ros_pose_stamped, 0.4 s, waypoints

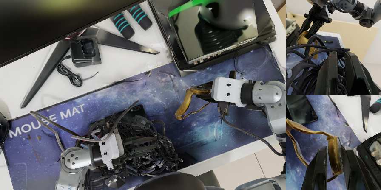R 238 -161 123, 39 70 -60, 90 -42 9, 16. L 157 -5 176, -10 -99 -4, -98 9 16, 10. Camera 158 17 843, 16 -5 -99, -32 -95 0
right_pose: {position: {x: 0.2383, y: -0.1611, z: 0.1232}, orientation: {x: -0.743, y: -0.496, z: -0.401, w: 0.204}}
right_gripper: {position: 0.0163}
left_pose: {position: {x: 0.1573, y: -0.0050, z: 0.1765}, orientation: {x: 0.527, y: -0.494, z: 0.422, w: 0.548}}
left_gripper: {position: 0.0099}

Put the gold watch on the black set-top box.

right_pose: {position: {x: 0.2961, y: -0.2352, z: 0.1691}, orientation: {x: -0.830, y: -0.293, z: -0.461, w: 0.114}}
right_gripper: {position: 0.0002}
left_pose: {position: {x: 0.1573, y: -0.0050, z: 0.1764}, orientation: {x: 0.527, y: -0.494, z: 0.422, w: 0.548}}
left_gripper: {position: 0.0000}
